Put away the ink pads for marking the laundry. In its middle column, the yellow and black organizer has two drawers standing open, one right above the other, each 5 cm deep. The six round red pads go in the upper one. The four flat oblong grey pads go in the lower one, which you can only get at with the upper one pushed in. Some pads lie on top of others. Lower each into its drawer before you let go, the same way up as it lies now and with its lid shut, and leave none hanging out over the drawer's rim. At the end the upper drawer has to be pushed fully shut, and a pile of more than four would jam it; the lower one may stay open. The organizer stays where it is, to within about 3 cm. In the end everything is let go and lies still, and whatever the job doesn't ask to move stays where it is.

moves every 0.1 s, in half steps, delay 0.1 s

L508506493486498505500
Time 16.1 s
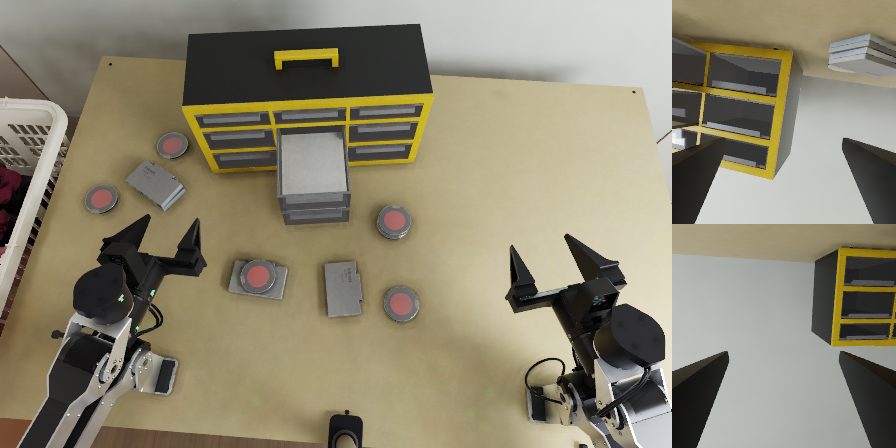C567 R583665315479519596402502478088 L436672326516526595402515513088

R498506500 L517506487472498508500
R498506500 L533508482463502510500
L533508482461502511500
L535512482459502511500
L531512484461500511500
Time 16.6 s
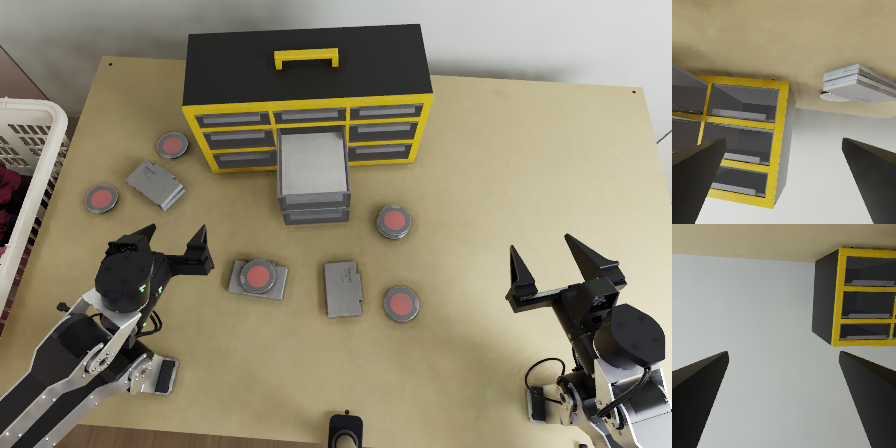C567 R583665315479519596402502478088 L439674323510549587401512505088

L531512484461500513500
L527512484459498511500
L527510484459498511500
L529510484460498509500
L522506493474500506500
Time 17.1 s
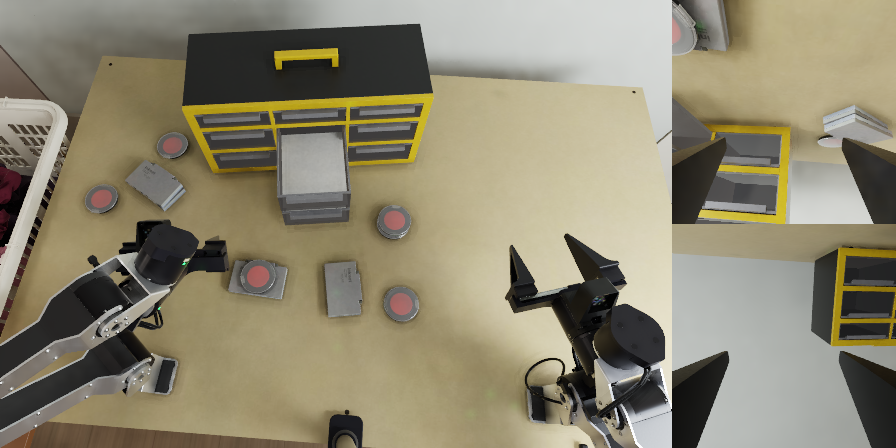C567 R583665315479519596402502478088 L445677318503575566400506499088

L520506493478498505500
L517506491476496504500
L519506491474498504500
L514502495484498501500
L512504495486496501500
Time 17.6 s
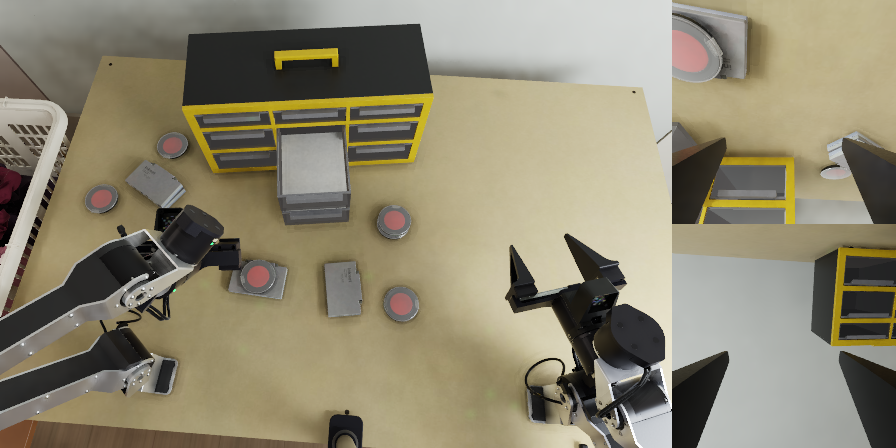C567 R583665315479519596402502478088 L448679316499586551400501496088

L514504493482496501500
L516504493480496501500
L514504495482496501500
L510502497488498501500
L506500500
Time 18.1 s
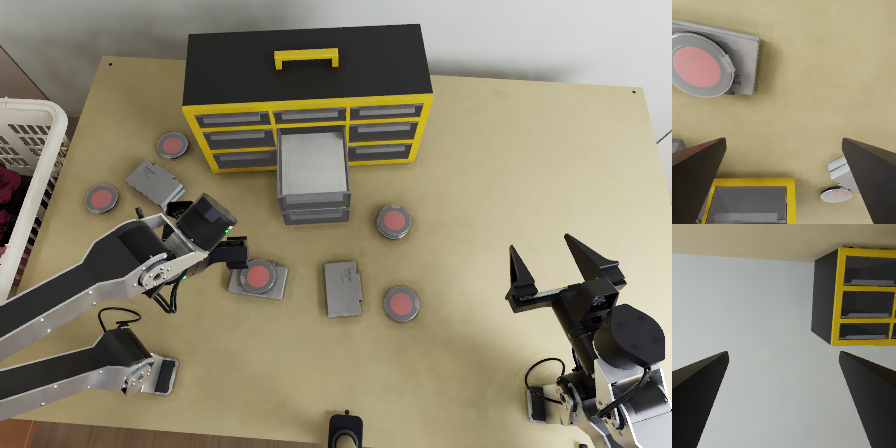C567 R583665315479519596402502478088 L450680314496592539400499493088

L504498502
L504498502
L504498502
L504498502
hold
hold
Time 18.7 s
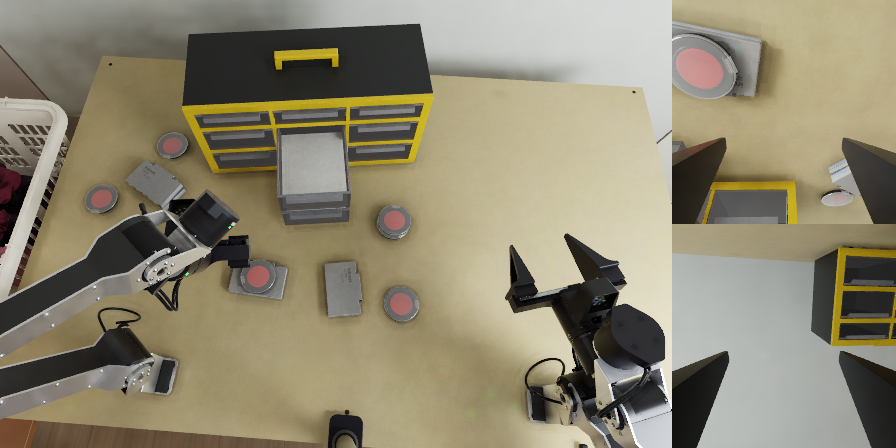C567 R583665315479519596402502478088 L451680314496593537400499493088

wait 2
L514504495
L528510492
L547516487
L557522484
L561528482
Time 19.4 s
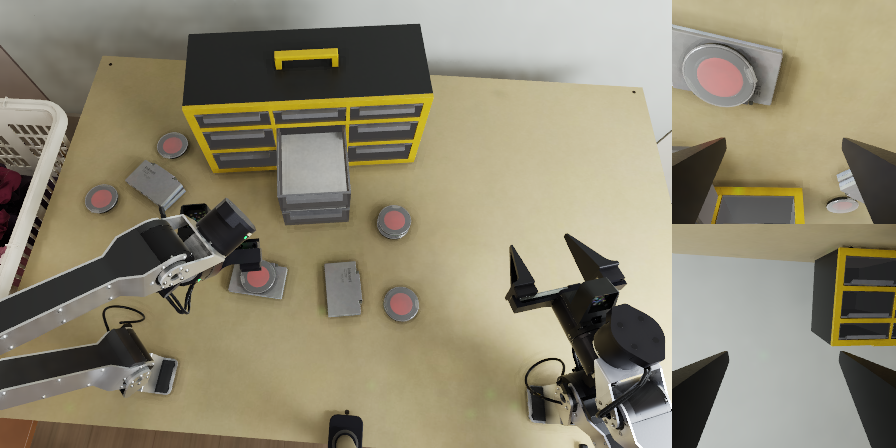C567 R583665315479519596402502478088 L457682312497593537400500490088

L553532483500504504500
L537524488
L526526492
L520526497
L516528495
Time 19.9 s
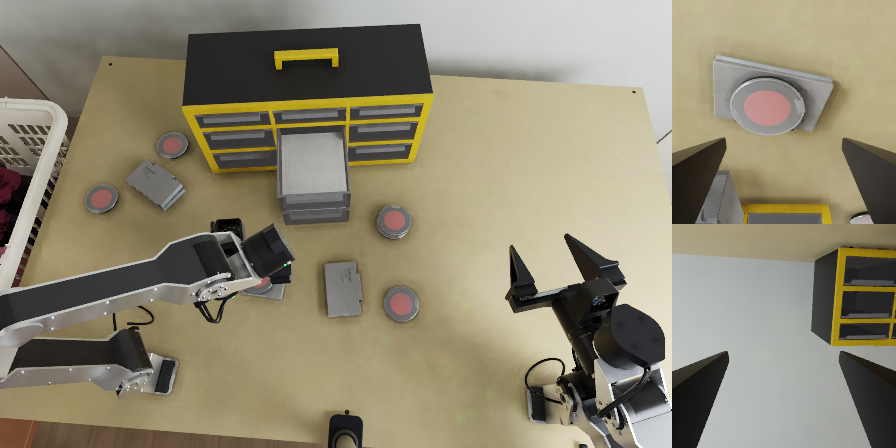C567 R583665315479519596402502478088 L467688310497593537400500491088

L510526493
L504518496
L500516498
L498516498
L496520498
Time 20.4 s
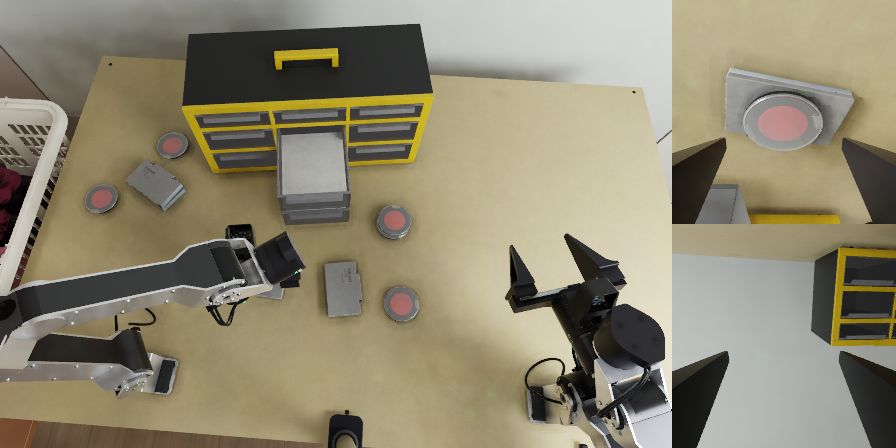C567 R583665315479519596402502478088 L469691309497593537400500492088

L496520498
L496518498
L496512498
L496508498
L496504498
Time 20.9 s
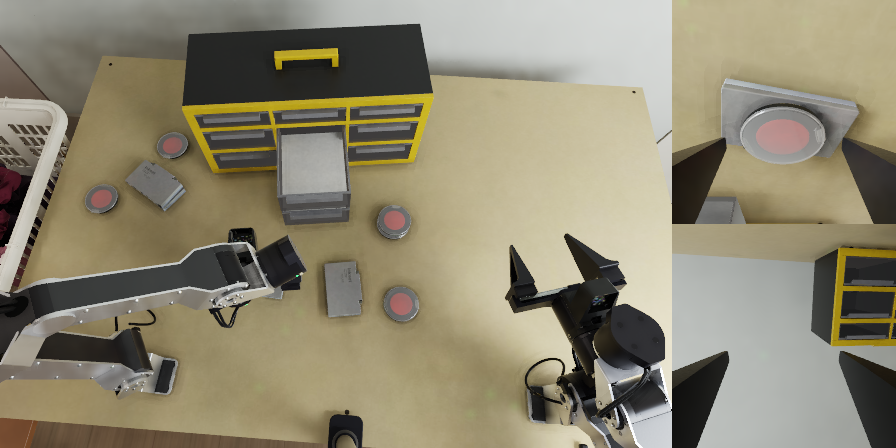C567 R583665315479519596402502478088 L469695309497593537400500492088

L496504498
L496502500
hold
hold
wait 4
R490504505492500499500 L500500500500502500465
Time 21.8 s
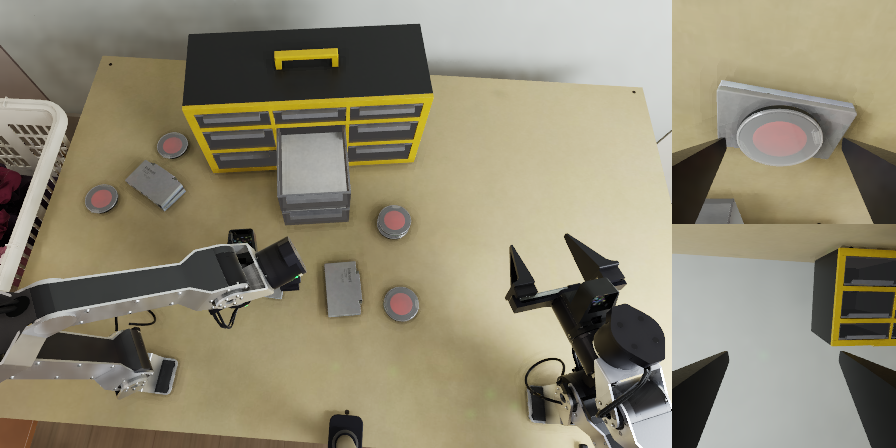C567 R583665315479519596402502478088 L469695309496593537400499492088

R481508509486498497500 L500502500500500500465
R465516516476494494500 L500502500500500500477
R461516521469496492500 L500502498500500500492
R455520523465496490500 L500488498500500500492
R454522525463494490500 L500472500500500500492
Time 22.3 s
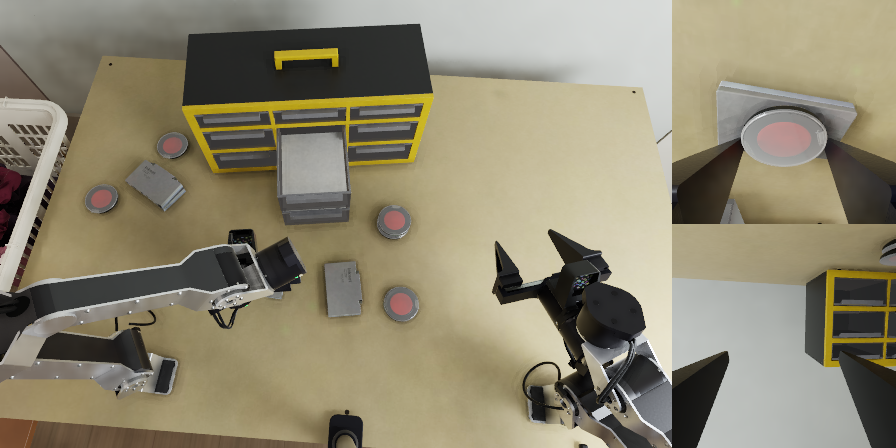C567 R577668318478534591403501476088 L469695309496593537400499492061

R454524525463494490500 L504450506
R454524525465496490500 L515430513
R457524523467496490500 L520420523
R463522520469496490500 L522418529
R471518516475498492500 L520430527
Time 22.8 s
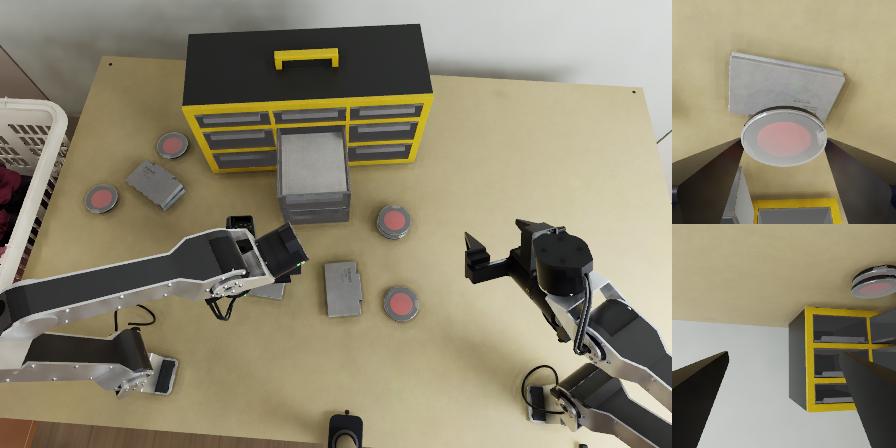C567 R567672324478558579404500473088 L470683311495593537400497493061

R469516516475496492500 L522434531
R467516516475496492500 L520434533
R469512516478496493500 L522440531
R467514516476496494500 L522442533
R467514518476498494500 L522446533
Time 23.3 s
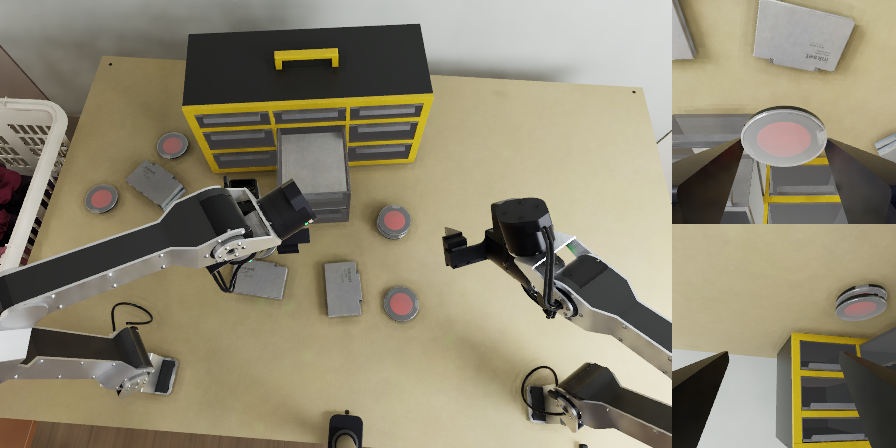C567 R560675327480573566404500470088 L474668317496592538400499493061

R469514518480498493500 L520450533
R473514514480496493500 L520462529
R475512512482496493500 L518472525
R479508511484498495500 L513480521
R481508509488498497500 L511484517
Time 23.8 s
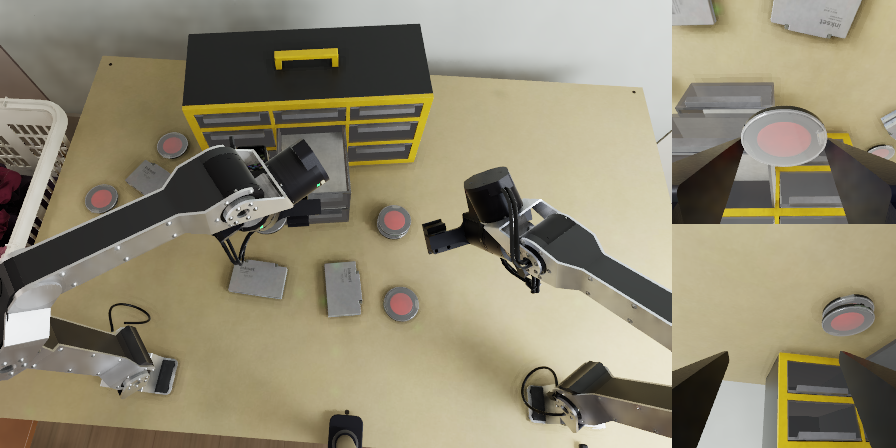C567 R554678331482583553405500468088 L478659324496592538400499492061

R488506507492500497500 L507488512
R490504505492500497500 L507490512
R488504505492498499500 L507492512
R486504507492498499500 L509492513
R488504505490498497500 L509492513
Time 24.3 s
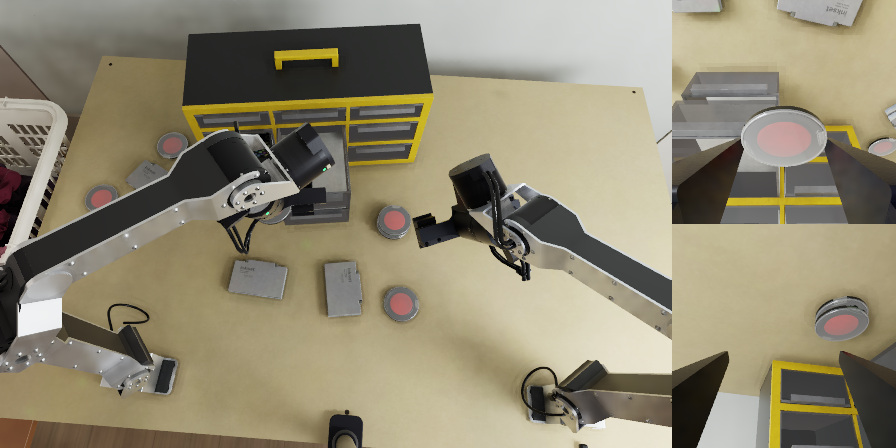C567 R551679332484587547405500468088 L479657326496592538400499492061

R488504505492498497500 L509492511
R492502505 L505494508
R496502500 L502496504
hold
hold
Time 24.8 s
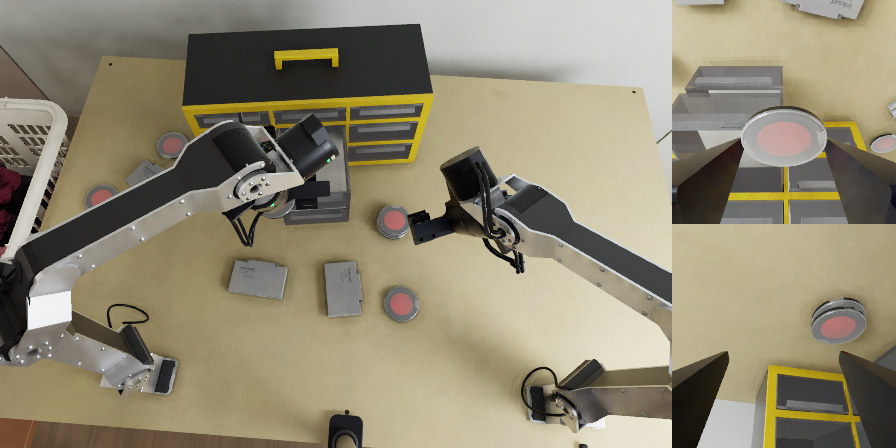C567 R549680333485589544406500467088 L480656328496592538400499492061

hold
R492502503 L509494511
R484504505 L514490525
R474508508 L525492542
R470508508 L531498552
R467512512 L536506560
R463514514 L538514562
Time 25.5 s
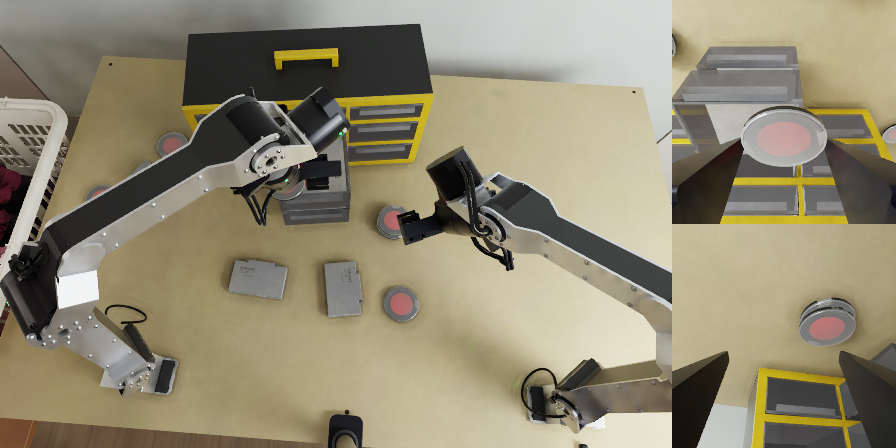C567 R545682333485589542406500467088 L485654336497592538400500493061

R459516515 L536522562
R459518515 L534526562
R461522515 L526538558
R463526514 L520546555
R469530512 L511556547
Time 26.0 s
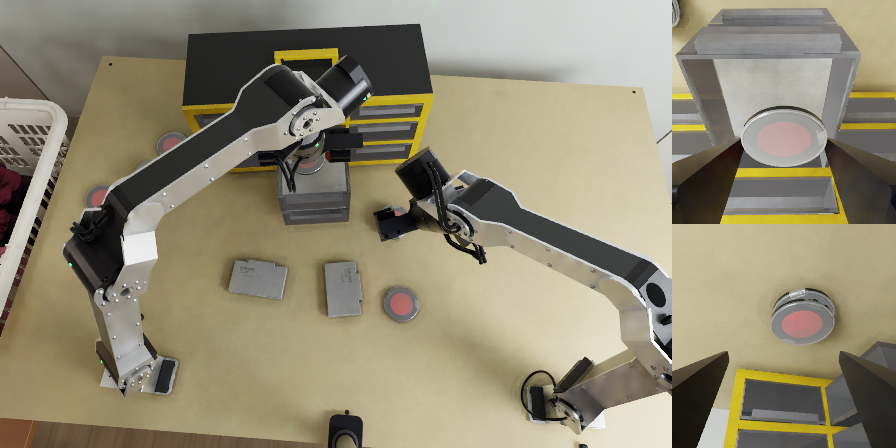C567 R536686336485589543406500467088 L492659349496593538400499493061

R477530510 L502554538
R486522507 L498542524
R492518505 L495534520
R494514504 L497526522
R496514504 L498524524
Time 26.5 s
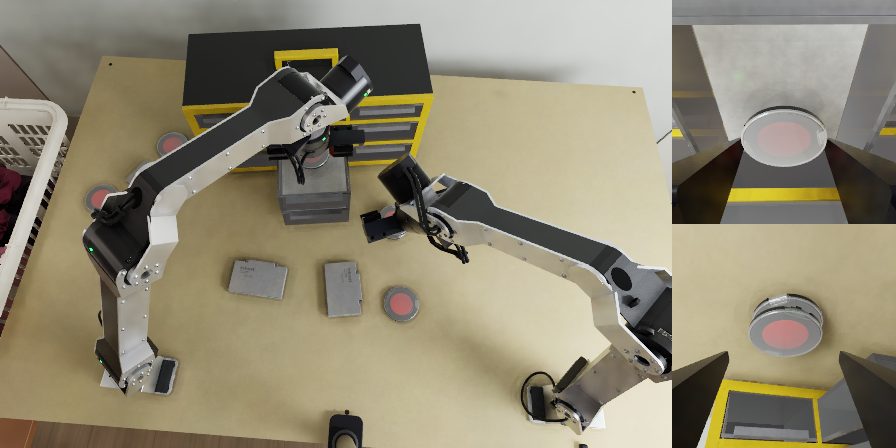C567 R531691338485589542406500466088 L493668357496593538400499493061

R498514502 L497522520
R500510502 L499514512
R502510500 L501512508
R502510500 L500514506
R502512500 L501516508
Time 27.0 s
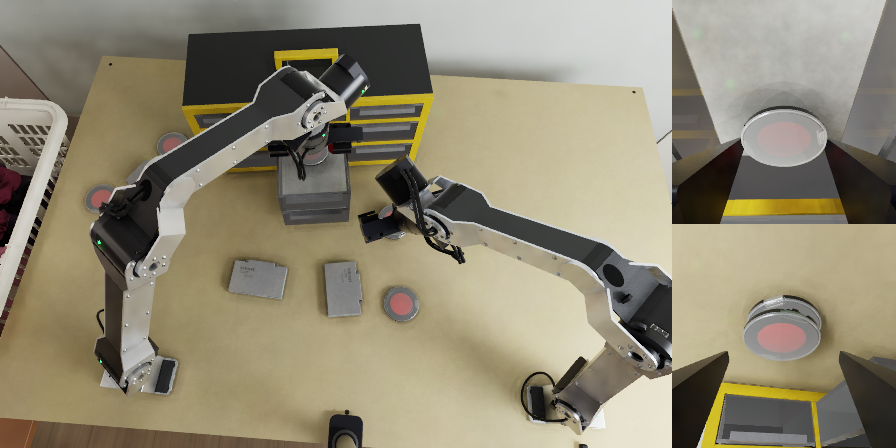C567 R530692338484589543406499466088 L493671360496593538400499492061

R502514500 L498518506
R502512500 L498516506
R502508500 L498512502
R502504500 L498506502
hold
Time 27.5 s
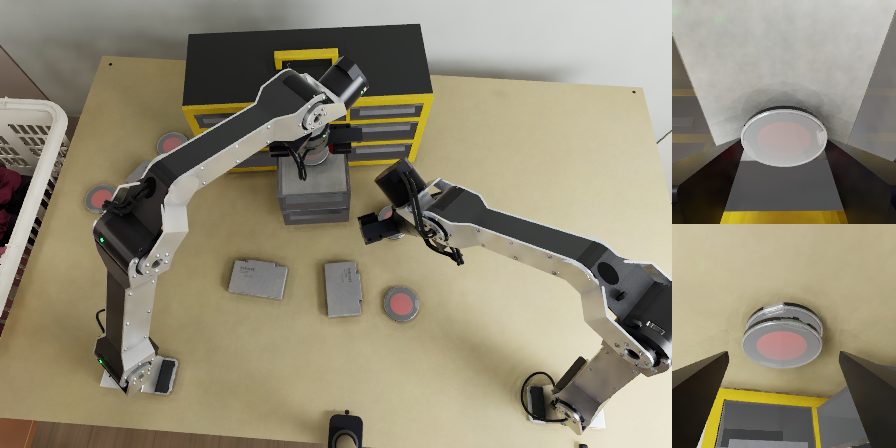C567 R530694338484589543406499466088 L493674362496593538400499492061

hold
hold
hold
hold
R500502500500500500465 L500502500500500500514
R500502500500500500465 L500500500500500500506
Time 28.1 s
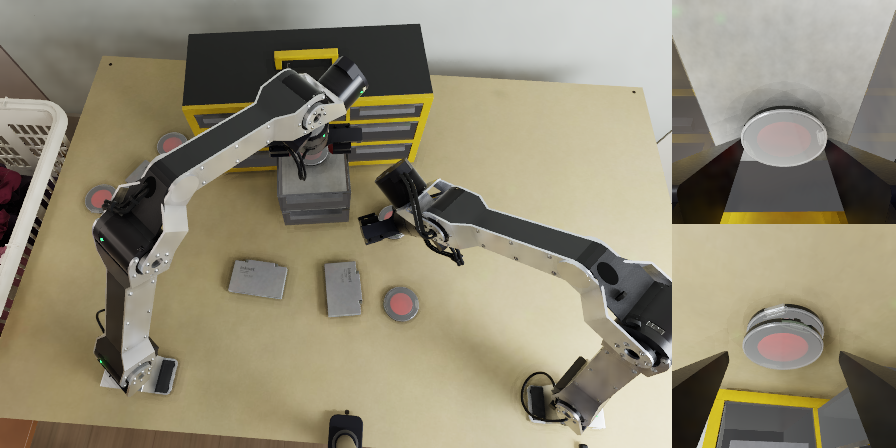C567 R531695338484589543406500467082 L492674362496593537400499492063

R500502500500500500478
R500502500498500500494 L500498498
R500496500498500500494 L500484494
R500490500500502500494 L501468488
R502484500500502500504 L504446476
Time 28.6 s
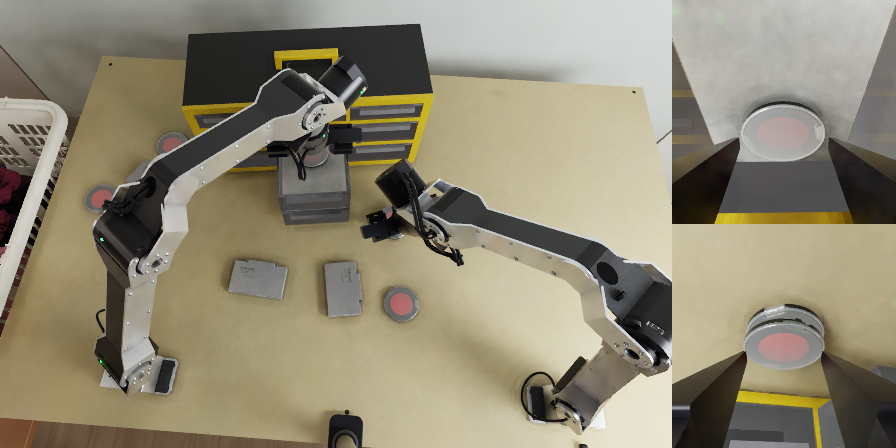C567 R531695338484589543406500467060 L492673361495593537400498492067

R500478500 L508428465
R498480500 L508440473
R496474504 L486446477
R496468502 L460448473502502498500
R496472502 L463458478
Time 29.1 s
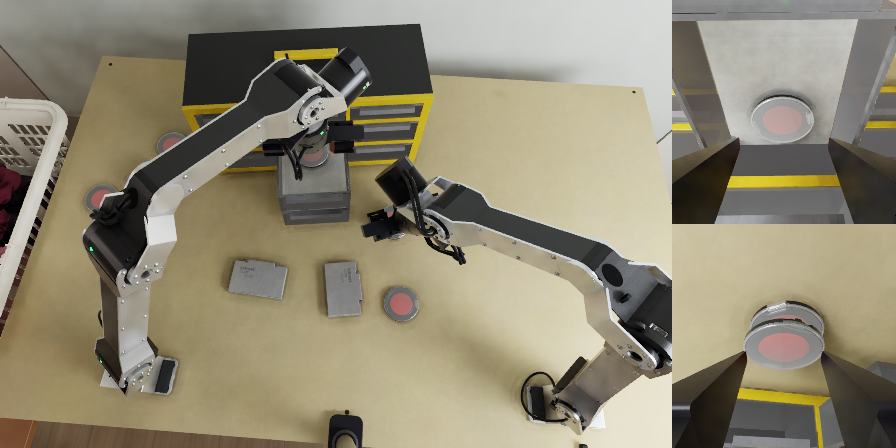C567 R531692338486590542405500467060 L491663355496593536400498493067

R492466505 L451468487502504498500
R492458503 L439482488502508498500
R488446505 L421490491502508500500
R486442507502502502500 L420486495502506498500
R486444507502504502500 L420486495502506496500
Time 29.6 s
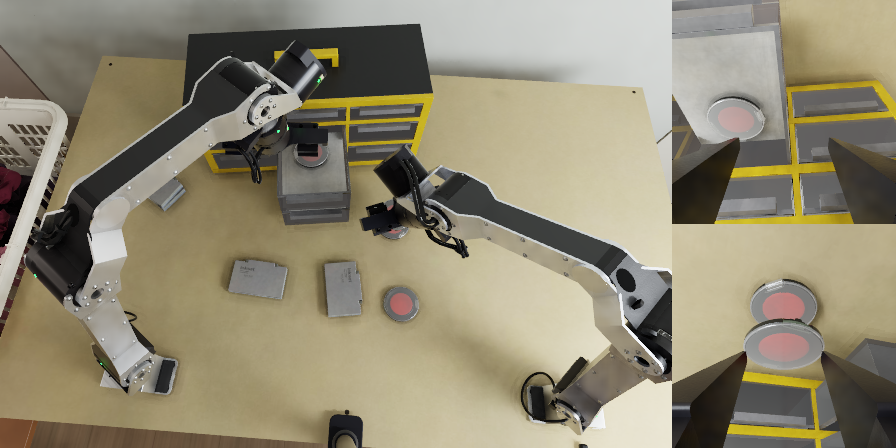C567 R530685338486590542405500468060 L478659352498593536400497501067

R486446505502504502500 L422488497502506498500
R486452505502504502500 L422490497502506498500
R486456505502504502500 L424492497504508498500
R488462505502504502500 L422492497504506498500
R488466503 L422492495502506498500
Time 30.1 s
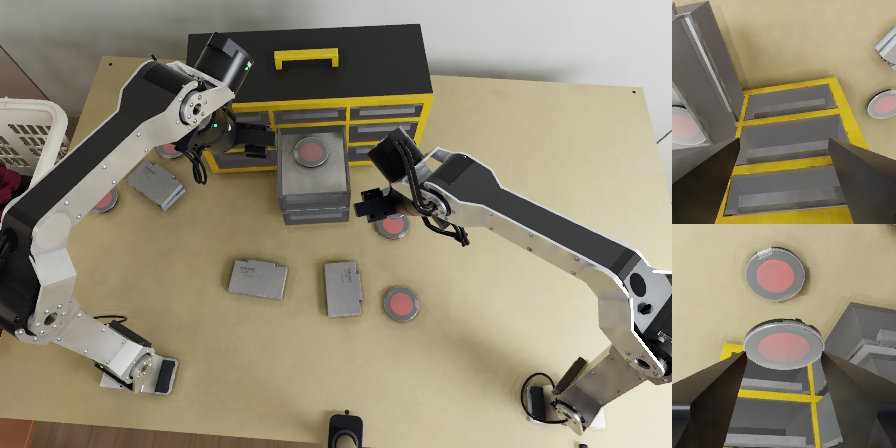C567 R528675338487589543404500472060 L460659352502593536400498510067

R490472503500504502500 L422492497502506498500
R490474503 L422492497502506498500
R492476503 L422494497502506498500
R492478503502502500500 L422494497504506498500
R494482502 L422498503502504500500
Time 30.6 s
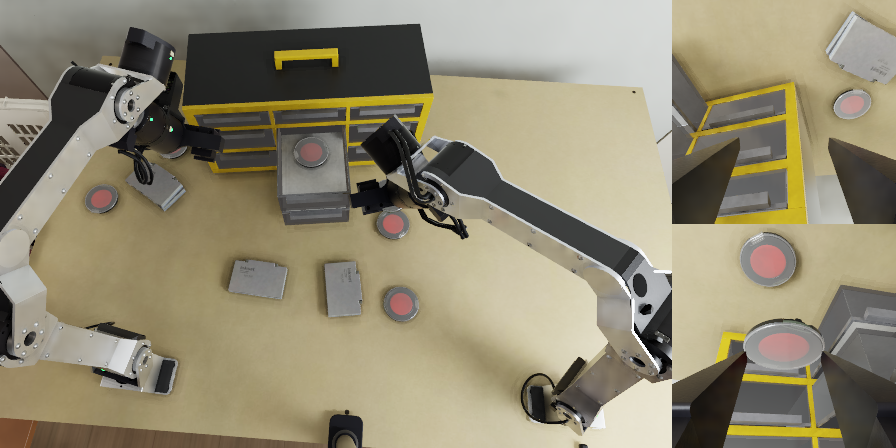C567 R526670339488589543403499474060 L442659351506593535402499519067

R494488502 L424502509502504500500
R498492500 L431512521502506500500
R500494500 L436522530500506500500
R500496500 L451536541498506498500
R500494500 L461544551498506498500
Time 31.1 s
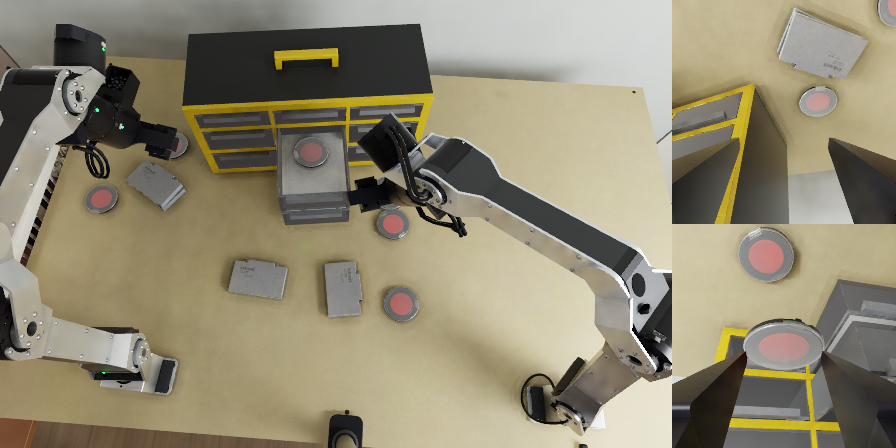C567 R525668339488589544403499475060 L427661355509593536404499527067

R500494500 L474544558498506500500
R500496500 L480544559498508500500
L486546561500510500500
L486548561498508500500
L488548561498508498500
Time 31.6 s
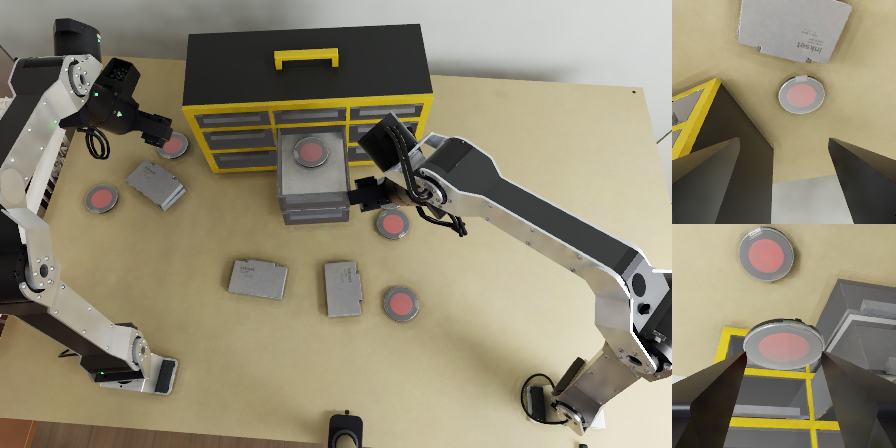C567 R525668339488589544403499475060 L421671368511593535406499534067

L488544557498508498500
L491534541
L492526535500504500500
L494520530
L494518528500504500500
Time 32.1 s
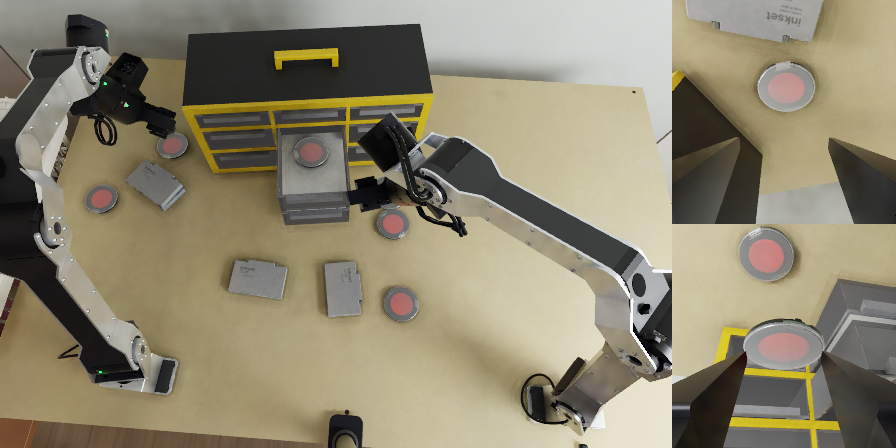C567 R525668339488589544403499475060 L419679378514593534408499540067

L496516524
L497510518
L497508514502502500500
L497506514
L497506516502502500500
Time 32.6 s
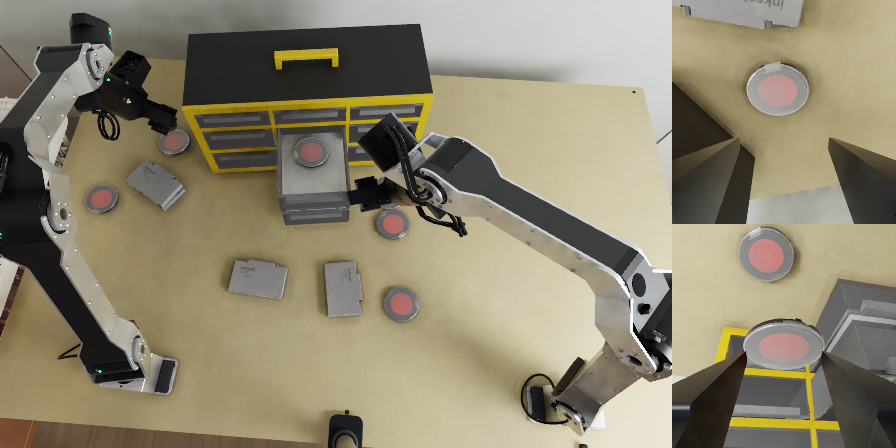C567 R525668339488589544403499475060 L418682382515593533409500541067

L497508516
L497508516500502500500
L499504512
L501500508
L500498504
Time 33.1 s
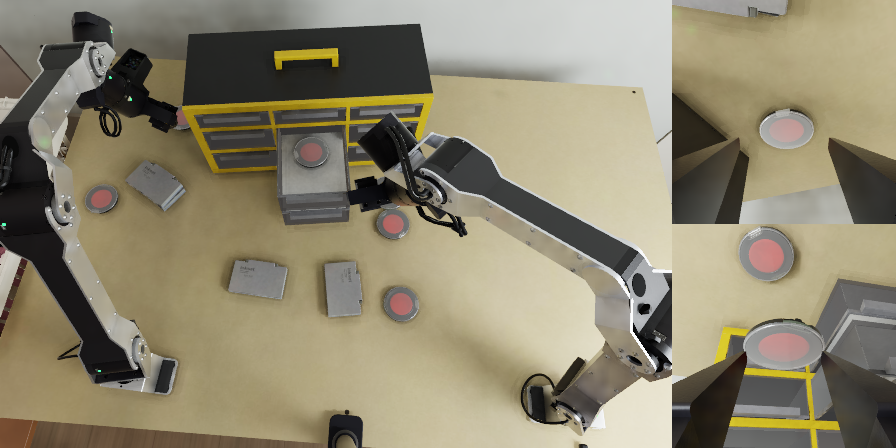C567 R525668339488589544403499475060 L418684385515593533410499543067

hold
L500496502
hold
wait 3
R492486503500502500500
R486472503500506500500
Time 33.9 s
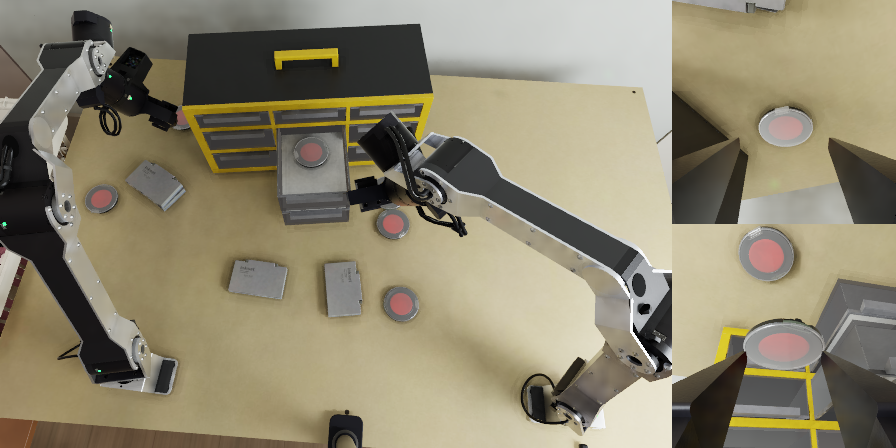C567 R525668339488589544403499475060 L418683385515593534410499543067

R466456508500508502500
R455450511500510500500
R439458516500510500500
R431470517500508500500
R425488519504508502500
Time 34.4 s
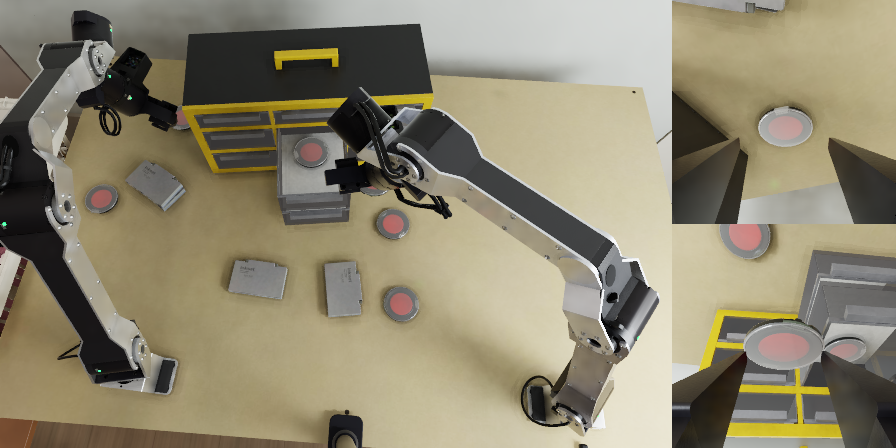C567 R517657340491589544401499483060 L418683385515593534410499543067

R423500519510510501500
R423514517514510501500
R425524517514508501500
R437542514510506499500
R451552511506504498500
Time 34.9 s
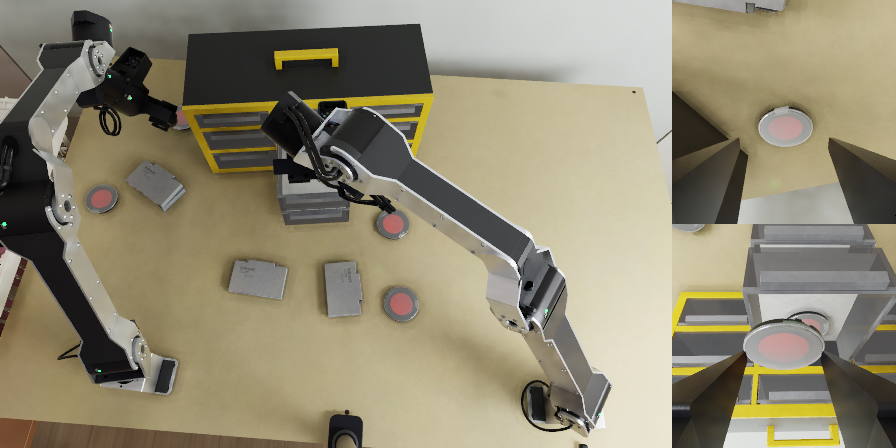C567 R500656344494584554400498491060 L418683385515593534410499543067

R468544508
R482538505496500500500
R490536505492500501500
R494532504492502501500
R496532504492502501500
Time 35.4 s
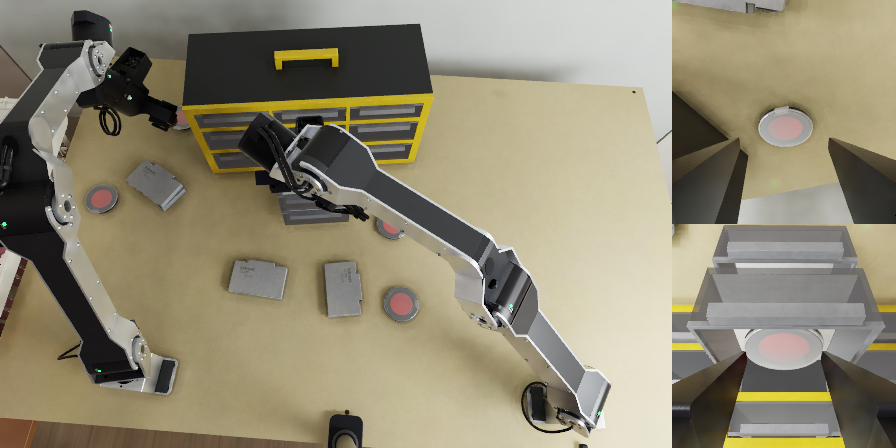C567 R494665344495585553400499492060 L418683385515593534410499543067

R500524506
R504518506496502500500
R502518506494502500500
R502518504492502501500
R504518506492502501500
